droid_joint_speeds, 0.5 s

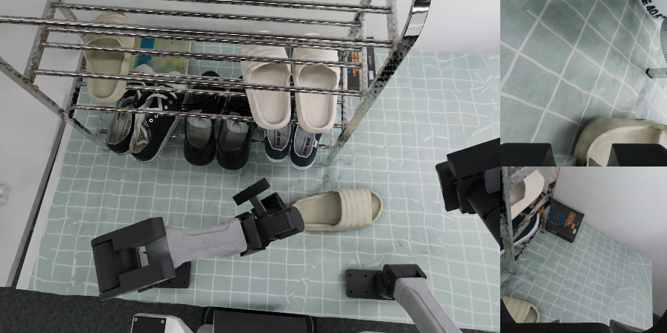R joints 3 54 90 -72 4 -27, 201 -322 354, 81 -2 -59, 27 -87 40, 56. L joints -70 98 47 -7 -22 -95, 155 -58 24, 51 -34 -79, 37 -74 56, 13. Camera 23 48 915, 30 1 -96, 5 -100 0

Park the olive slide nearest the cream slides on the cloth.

[0.00, 0.00, 0.00, 0.00, 0.00, 0.00, 0.24, -0.02, 0.01, -0.05, 0.09, -0.01, -0.01, 0.62]
